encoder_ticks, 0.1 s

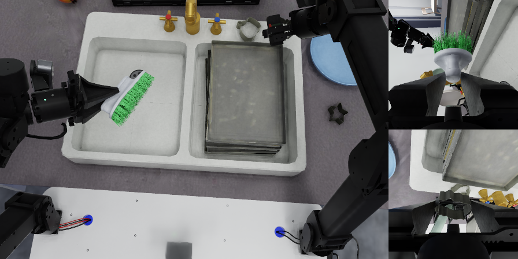R joints 5 105 96 -50 -13 -9, 454 -204 164, 42 30 -86, -37 92 14, 60. L joints -4 52 39 -20 54 -60, 244 146 213, 42 -84 -35, -14 32 -94, 23. Camera -14 -32 816, 31 2 -95, 7 -100 1
2104,3245,3138,1477,1900,1950,60,2003,2645,2490,1816,2661,1368,23

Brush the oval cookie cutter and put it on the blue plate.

2107,3059,2890,1688,1715,1929,19,1841,2611,2337,2219,2522,960,0
